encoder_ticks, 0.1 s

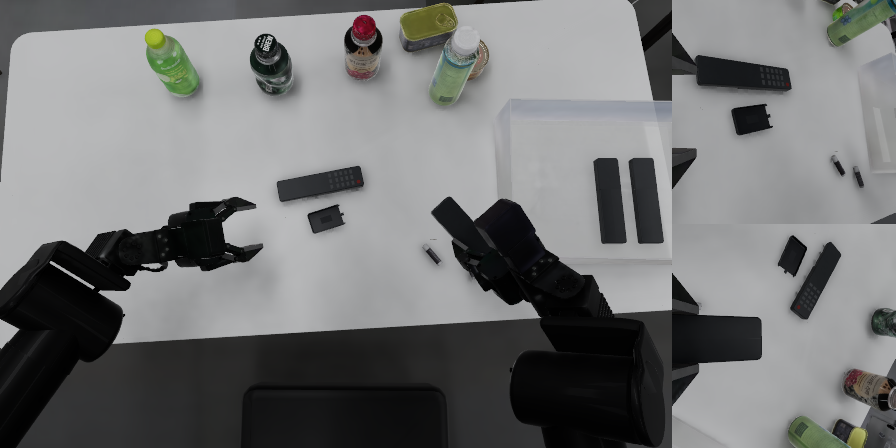R joints 4 -16 12 -123 34 64 54, 427 -186 140, 51 34 -79, 66 -74 11, 38. L joints -17 42 -38 -90 1 7 -45, 452 149 92, 29 -67 -68, -96 -17 -24, 56. Camera 304 1 853, 20 2 -98, 1 -100 -2
2092,1867,2184,643,2431,2775,2664,38,1859,2530,1619,1023,2058,2131,1533,56

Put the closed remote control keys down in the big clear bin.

2061,1903,2100,669,2384,2845,2577,20,1662,2380,1545,1225,2040,2271,1394,56
